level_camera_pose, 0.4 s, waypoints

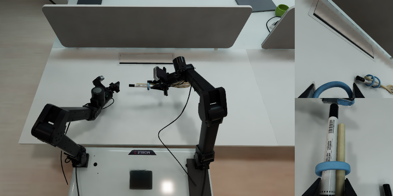R 29 828 532, -84 53 0, 1 2 100, 25. L -180 855 553, 34 35 87, 68 -73 3, 41. Camera 966, 0 88 48, 100 0 0
R507707383416553500501502600025 L455714388534535587568427503041

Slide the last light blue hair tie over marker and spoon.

R507707383415553500501502600000 L465708384544518588537407501000
